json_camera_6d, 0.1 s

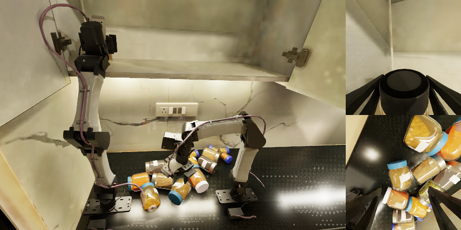R 25 284 734, -16 89 42, -71 -40 58, 90. L -315 -331 659, -33 -69 65, 93 -12 35, 80. Camera 758, 6 -88 -47
{"right": {"position": [0.025, 0.284, 0.734], "rotation": [-0.683, 0.209, -0.700, -0.713, -0.400, 0.576], "gripper": 0.090}, "left": {"position": [-0.315, -0.331, 0.659], "rotation": [0.168, -0.716, -0.677, 0.929, -0.115, 0.351], "gripper": 0.080}}

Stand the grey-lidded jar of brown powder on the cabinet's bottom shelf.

{"right": {"position": [0.012, 0.338, 0.714], "rotation": [-0.513, 0.291, -0.807, -0.852, -0.287, 0.438], "gripper": 0.090}, "left": {"position": [-0.316, -0.334, 0.629], "rotation": [0.154, -0.665, -0.730, 0.931, -0.149, 0.333], "gripper": 0.039}}
